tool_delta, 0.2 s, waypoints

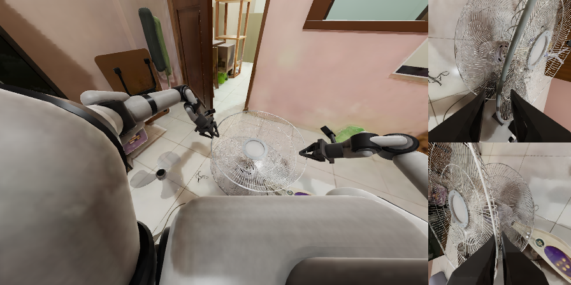R 398 427 337, -48 74 47, 82 57 -7, 7. L 2 422 447, 61 78 -13, 70 -61 -37, 38. Base. Camera 802, 0 73 69, 100 0 0

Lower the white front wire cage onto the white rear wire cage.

R500499500500500500493 L500500501500500500499 B500500500
